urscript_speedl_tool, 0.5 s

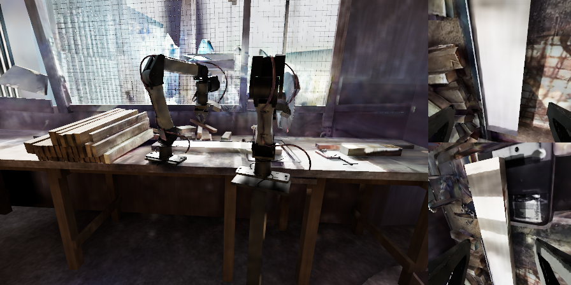R 255 158 963, 12 85 51, -20 53 -83, 64. L -59 165 1105, 1 97 24, -9 24 -97, 90. Camera 356, 0 27 96, 100 0 0

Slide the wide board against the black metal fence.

speedl(in_tool([0.000, 0.000, 0.000, 0.00, 0.00, 0.00]), a=5) # right
rq_move(71) # right
speedl(in_tool([0.000, 0.000, 0.000, -0.01, 0.00, 0.00]), a=5) # left
rq_move(0) # left
